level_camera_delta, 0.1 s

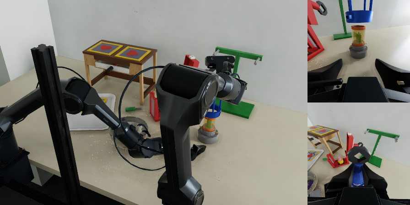R 198 481 846, 0 44 90, 100 0 1, 22. L 136 681 805, 78 32 54, 57 1 -82, 95. Camera 706, 0 54 84, 100 0 0

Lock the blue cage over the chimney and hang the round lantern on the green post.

R499505497504500499478 L500500500500500500501
